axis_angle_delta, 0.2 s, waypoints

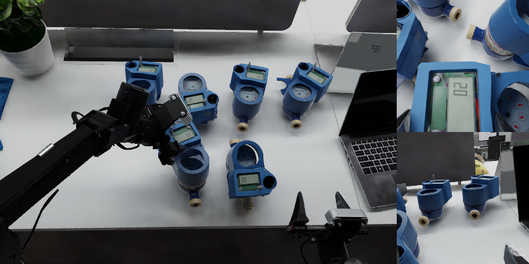R 249 -289 169, 100 7 -2, 7 -99 -10, 88. L 392 35 160, 33 -61 -72, -88 -47 1, 69. Camera -1 0 871, 50 -2 -87, 3 -100 4

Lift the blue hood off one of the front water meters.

right position: 0.0 0.0 0.0
left position: 0.3 -0.1 1.1; rotation: -0.56 -0.79 0.24 1.7; gripper: 4.9
